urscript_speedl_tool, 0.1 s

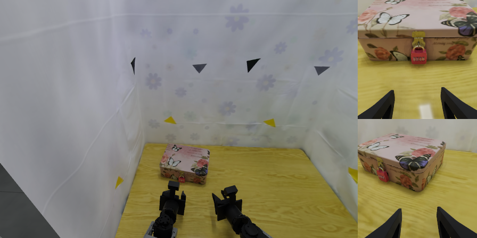R 167 680 445, -30 27 92, 95 3 30, 40. L -10 713 478, 20 37 91, 98 0 -21, 53. Base. Camera 776, 0 55 83, 100 0 0

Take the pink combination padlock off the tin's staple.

speedl(in_tool([-0.001, -0.019, 0.016, 0.09, 0.09, -0.06]), a=5) # right
rq_move(143) # right
speedl(in_tool([0.000, 0.000, 0.000, 0.00, 0.00, 0.00]), a=5) # left
rq_move(104) # left
set_base([0.000, 0.000, 0.00])
